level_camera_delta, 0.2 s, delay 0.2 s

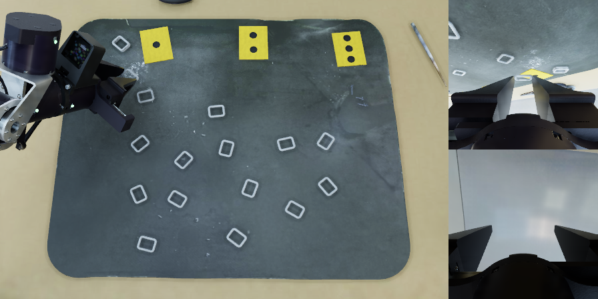R 350 532 244, 18 -2 98, -98 12 18, 88. L -152 661 355, 48 70 53, -74 -1 67, 24. Camera 706, -1 94 35, 100 1 0

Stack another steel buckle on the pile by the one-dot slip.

L491505528500500500494
